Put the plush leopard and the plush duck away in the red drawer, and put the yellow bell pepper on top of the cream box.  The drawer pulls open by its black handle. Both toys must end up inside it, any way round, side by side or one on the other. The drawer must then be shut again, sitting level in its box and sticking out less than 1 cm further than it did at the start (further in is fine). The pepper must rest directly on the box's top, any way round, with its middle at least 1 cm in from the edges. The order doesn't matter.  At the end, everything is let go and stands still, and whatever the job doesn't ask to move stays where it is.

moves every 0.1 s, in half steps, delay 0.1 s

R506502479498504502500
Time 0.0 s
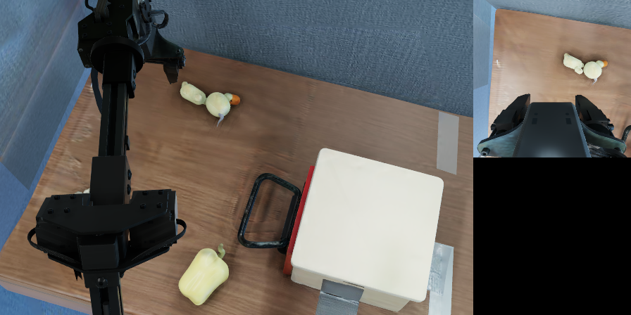C564 R474665360501599516401499515052

R509504457498508500500
R520506423496518501500
R530502396495522503500
R539500380495526503500
R542500376495528503500
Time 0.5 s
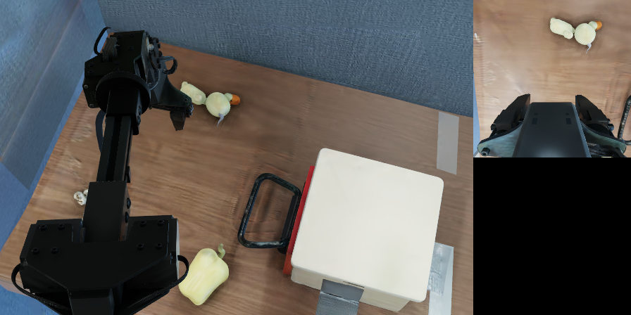C564 R477670343501599510404498526052

R541500374495528503500
R541504374495530503500
R538506377497528504500
R537510383497524504500
R532518407497524504500
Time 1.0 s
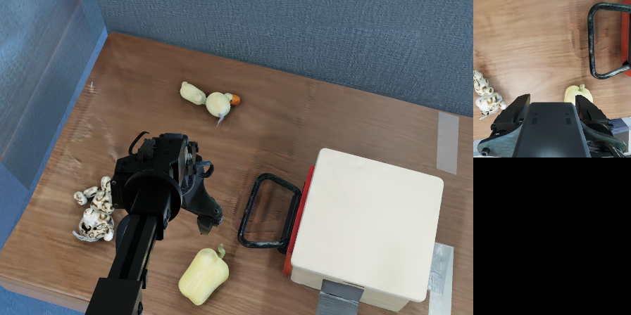C564 R486673312499600504412498547052

R526526426495526503500
R517532459496520501500
R508532481498512500500
R503520496
R501510494
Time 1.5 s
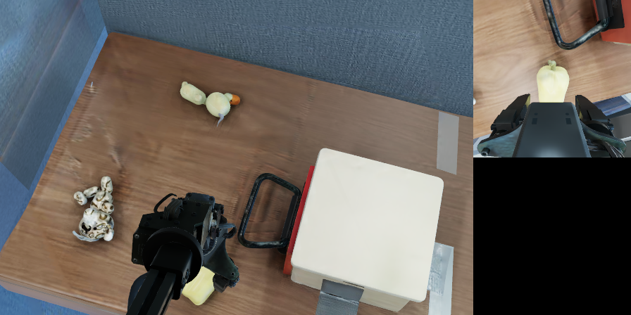C564 R490678300498600503420497560052

R501504496
hold
R500502498
R501502496
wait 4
R504514503
R507530504500498500500
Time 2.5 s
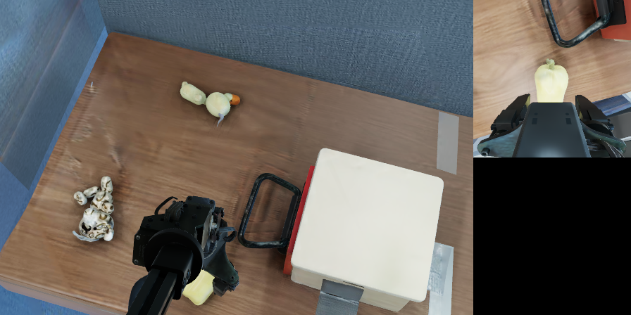C564 R490680300498600503421497561052

R504542499
R501546496
R499536496
R501528496
R500514498
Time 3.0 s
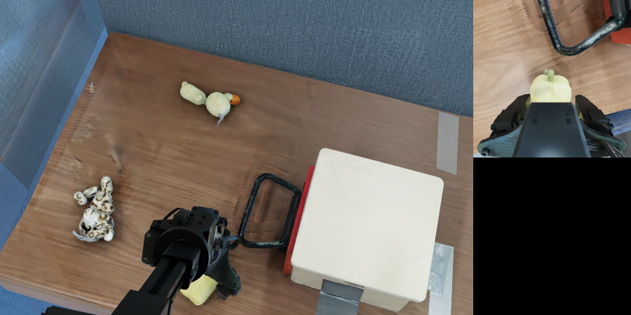C564 R490688301498600503421497561052

R500506498
R500500500500498502460
R500500500500498500460
R500500500498498500460
R500500500500498500460
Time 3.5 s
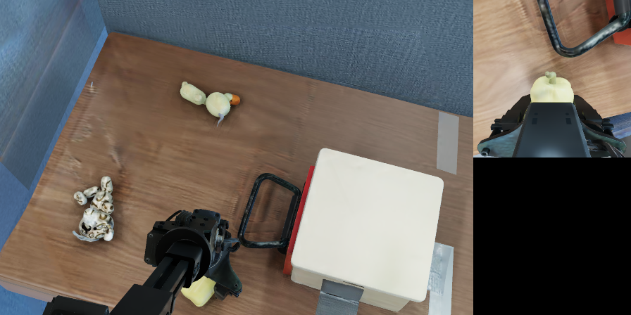C564 R490689300498600502420497560043

R500500500500500500460
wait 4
R500478498
R500454500
R515414505502494500490
R528384512504490499490
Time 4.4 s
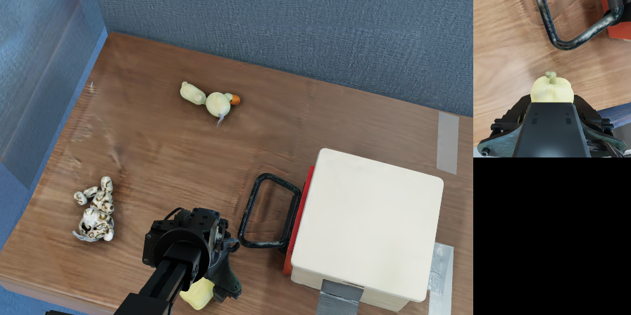C564 R491685299497600499420498559042

R548368516509492498490
R560368517509490498490
R590392517508490500490
R613418517506492499490
R634458516504498501490
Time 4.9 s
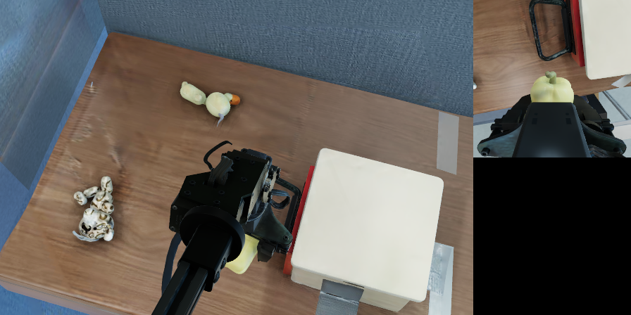C564 R505657303498600501412498547042

R640488515502498500490
R627516508498500502490
R609528504498498502490
R566542499
R533550499500500502490
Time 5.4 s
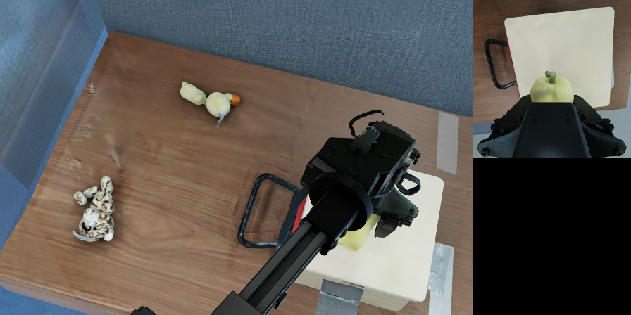C564 R533656306499600501409499541042

R510542500
R500534502
R498518502
R498506502
R500500502502500502514
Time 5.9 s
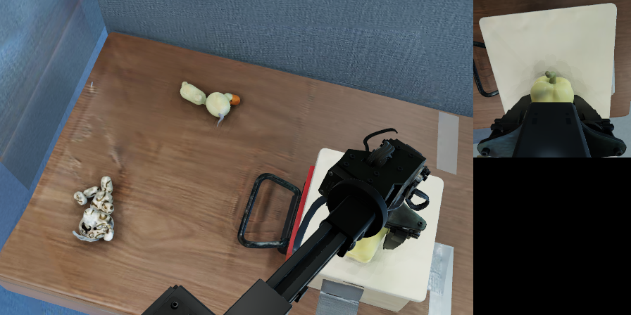C564 R535663306499600500408499540042

R500500502502500500510
R502500500502500500509
hold
hold
hold
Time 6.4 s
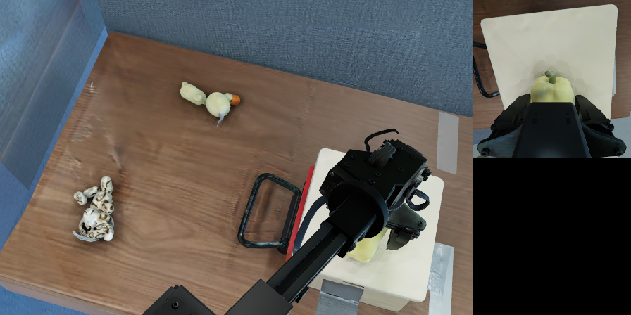C564 R535663306498600501408498540051

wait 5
R500476500
R498454500
R500426500
R500404502500498498500
R470416516501496496481
